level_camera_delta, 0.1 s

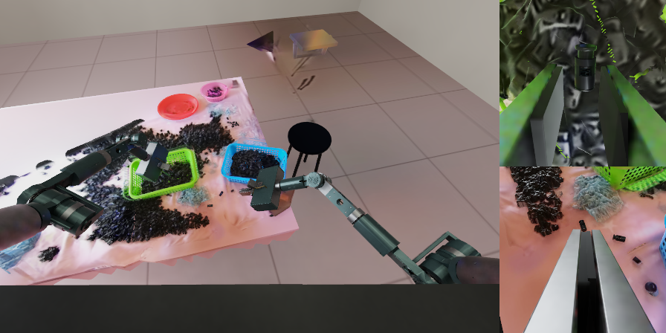R -22 717 406, -76 61 20, 24 0 97, 0. L -385 838 585, 24 95 20, -24 26 -94, 18. Base. Camera 911, 0 80 59, 100 0 0

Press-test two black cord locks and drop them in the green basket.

R500500500500500500500 L502497503501500500504
